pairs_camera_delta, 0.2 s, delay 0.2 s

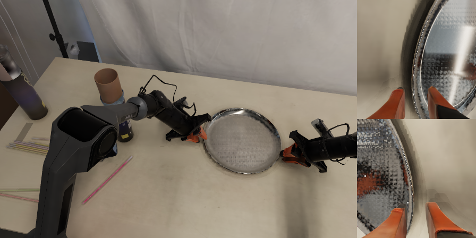R 340 114 776, -56 26 78, 69 68 27, 20. L 71 59 812, 63 46 63, 77 -42 -47, 19. Camera 725, 0 -60 -80

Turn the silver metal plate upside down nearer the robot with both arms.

R: position x=-1 y=-10 z=-1 rotation rx=+1.9 ry=-1.0 rz=+0.0 grip=+1 | L: position x=-1 y=-2 z=-2 rotation rx=+0.9 ry=-0.6 rz=-0.4 grip=+1
